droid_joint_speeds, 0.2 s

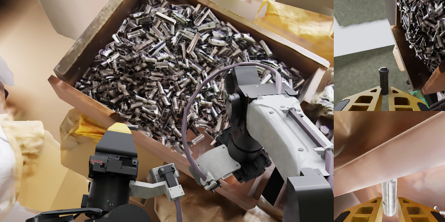R joints 20 117 74 -56 0 -116, 302 -116 -4, -15 -5 -99, 67 72 -14, 14. L joints -60 67 22 17 -68 73, 261 91 171, 97 19 -17, -19 14 -97, 5. Camera 108 -28 702, 36 10 -93, 27 -96 0

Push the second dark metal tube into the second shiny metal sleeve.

[0.00, 0.00, 0.00, 0.00, 0.00, 0.00, 1.00, 0.00, 0.00, 0.00, -0.01, 0.00, -0.02, 1.00]
